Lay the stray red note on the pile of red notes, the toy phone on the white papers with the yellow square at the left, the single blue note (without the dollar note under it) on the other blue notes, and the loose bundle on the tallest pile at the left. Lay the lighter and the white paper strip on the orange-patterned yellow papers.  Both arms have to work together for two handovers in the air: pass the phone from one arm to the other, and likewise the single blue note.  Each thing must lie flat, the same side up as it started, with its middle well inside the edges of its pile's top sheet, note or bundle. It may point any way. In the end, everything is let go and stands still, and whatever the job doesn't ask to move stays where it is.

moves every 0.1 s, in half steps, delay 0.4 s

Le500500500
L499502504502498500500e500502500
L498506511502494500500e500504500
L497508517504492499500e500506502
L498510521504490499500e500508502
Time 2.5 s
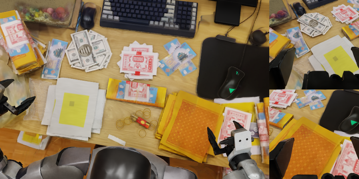C578 R570697261480557580598503522081e561697201 L419682286551559563579497439082e416674224

L497514525506488497500e500510502
L497518529506486497500e500512502
L498520531507484497500e501514504
L498522533506482497500e501516504
L496524535505480495500e501516506
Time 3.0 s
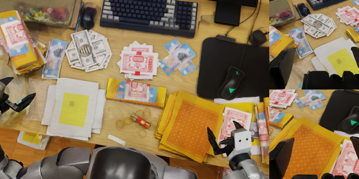C578 R570697261480557580598503522081e561697201 L418683289547558567583498444082e417675224

L499528537503478495500e501516506
L498532535503476495500e503518506
L502534534501476496500e503518506
L502536532501476496500e503518507
L505538529499476496500e504520509
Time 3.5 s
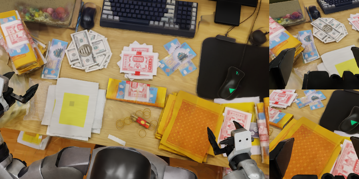C578 R570697261480557580598503522081e561697201 L417688296538553575590498456082e417678225

L507540527497476494500e504520509
L511542524495478497500e504520511
L512544520493478497500e504520511
L515546516491478498500e506520511
L518544511489480498500e505518513
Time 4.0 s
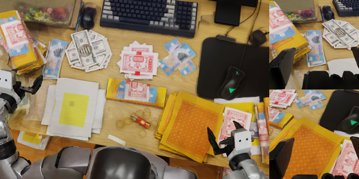C578 R570697261480557580598503522081e561697201 L416696303524552582597495475082e418682226

L520544507488482500500e506518513
L521542504488484500500e506518513
L523540502488484502500e506516513
L524536500488486502500e506516513
L526534497489490504500e506514513
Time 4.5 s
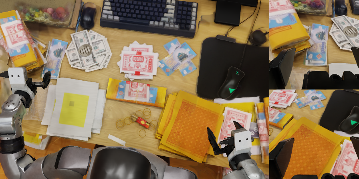C578 R570697261480557580598503522081e561697201 L418706306510557582599493493082e419687228

L524530496489492504500e506514513
L523526494489492504500e506512511
L523522494489494504500e504512511
L521520494491496506500e504510509
L519516494493498505500e504508509
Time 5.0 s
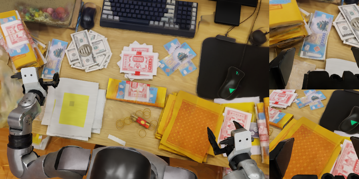C578 R570697261480557580598504522081e561697201 L422715306499565576600495505082e420690231

L515510495495498505500e503508507
L514504497e503506507
L510500500e501504506
L509498502e501502504
L507496503
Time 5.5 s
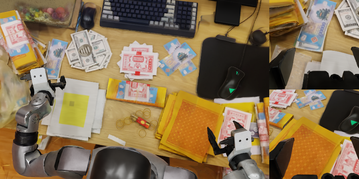C578 R570697261480557580598504522081e561697201 L426720304493571570599499511082e421693233

L505494505
L505494505
L505494503
L503496504
L503496504
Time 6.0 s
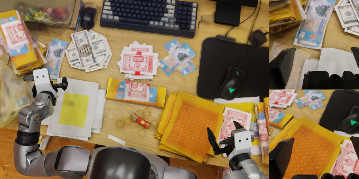C578 R570697261480557580598504522081e561697201 L427721304492572569599500511082e422693233

hold
hold
hold
hold
L496506511502494502484
L492514522504488501484
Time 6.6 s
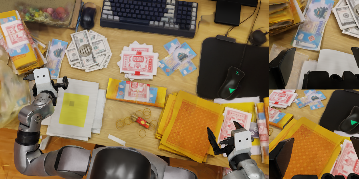C578 R570697261480557580598504522081e561697201 L427721304492571570599500511082e422694234

L489520527507484503476
L487524527505482503483
L487522527507482503476
L487520529507482503483
L487522527507484505476
L487520529507484505483
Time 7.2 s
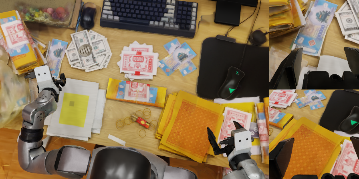C578 R570697261480557580598504522081e561697201 L427723308488569572599500517056e423696236

L487530527505488503487
L487536527503492504494
L490538522
L495536515
L498530511
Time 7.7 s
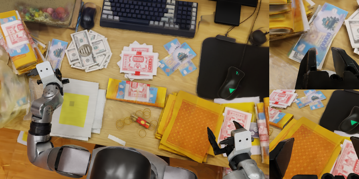C578 R570697261480557580598504522081e561697201 L425727314478565573596500529021e427701240

L499526508
L501516506
L504514499
L513514494491494498500
L523514492487486494500
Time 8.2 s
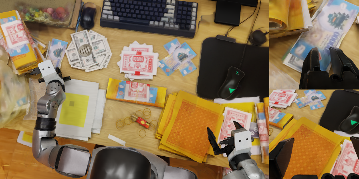C578 R570697261480557580598504522081e561697201 L422735318474563573594501533017e430703242

L523514492487490494500
L523514492487490494500
L522514490487490494500
L525512491487490494500
L519512490489496496500
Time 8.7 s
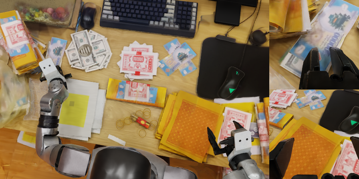C578 R570697261480557580598504522081e561697201 L423735319470563571592500539017e432704244

L519512492489496496500
L519512492491494496500
L523512494489492496500
L521512494489492496500
L519512492491496496500
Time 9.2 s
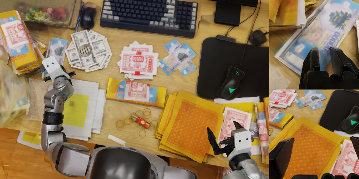C578 R570697261480557580598504522081e561697201 L426735319465568565588500547017e435706248

L515512493493502497500
L513512495495504497500
L511512496496504499500
L511512496496504499500
L511512496496504499500
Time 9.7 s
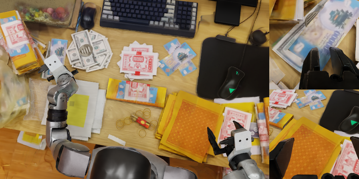C578 R570697261480557580598504522081e561697201 L428735318462571560584501554017e438707250

L511510496496506499500
L509510496496504499500
L509510496
L507508497
L507508497
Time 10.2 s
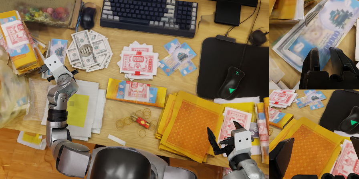C578 R570697261480557580598504522081e561697201 L428735318462571559584501554017e438707250

L507508497
L507508497
L506508497
L506508497
L506508497
L506508497
L506508497
L506508497
L506508497
L506508497
L506508497
L506492497
L506474497
L504468491500516498512
L494462489506524501512
L484458489513532504521
L488458492516536501515
